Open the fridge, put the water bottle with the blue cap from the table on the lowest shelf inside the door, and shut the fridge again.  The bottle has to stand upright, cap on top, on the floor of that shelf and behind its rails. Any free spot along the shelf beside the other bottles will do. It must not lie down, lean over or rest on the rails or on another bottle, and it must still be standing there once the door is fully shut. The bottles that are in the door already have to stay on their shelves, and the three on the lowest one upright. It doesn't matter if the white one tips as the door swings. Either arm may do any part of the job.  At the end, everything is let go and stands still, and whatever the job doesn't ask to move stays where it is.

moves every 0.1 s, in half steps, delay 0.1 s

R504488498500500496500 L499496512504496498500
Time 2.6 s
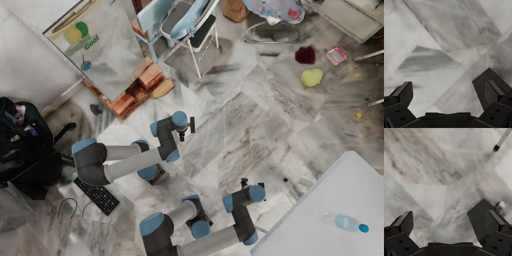C575 R573813237501600499504499400085 L483815328499600501505501400085

R508476497501500492500 L496492522508492497500
R517446493501498484500 L492484550516482495500
R527420490502498476500 L488474573525472492500
R537384485503498466500 L479460609537460487500
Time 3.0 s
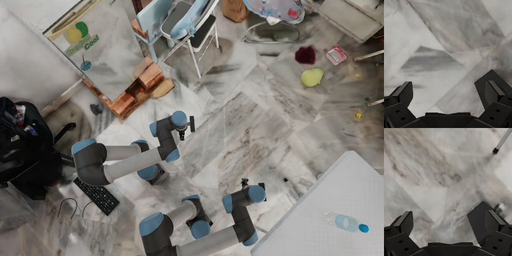C575 R574809237505600499504499400085 L482814332501600505509505401085

R548356482503498458500 L473448636547448484500
R554332478504498452500 L459432659558438481500
R558318477502496448500 L448420674564430477500
R562310473503496444500 L433404677568426474500
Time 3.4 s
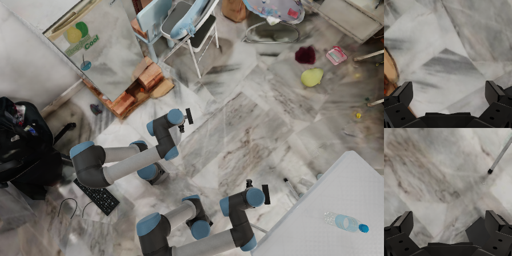C575 R580792235523597501505500400085 L479808349504596526531524408085

R567308471503496444500 L421394676569422472500
R575310468505498444500 L406384665569422470500
R583312465505498444500 L395378656569420470500
R594318460505498444500 L382370641569420468500
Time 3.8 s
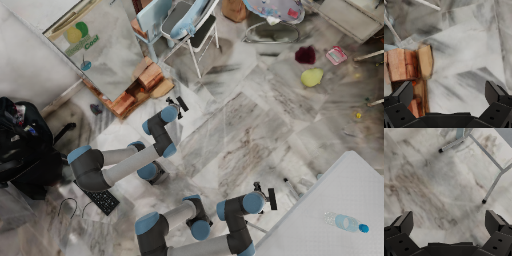C575 R589769232545589503507500400085 L470795370502584554561541433085

R602324454502498446500 L371366628569420466500
R615334449502498446500 L360362611569420466500
R623342444502498448500 L351358598569422464500
R635356439504498452500 L343358579569422464500
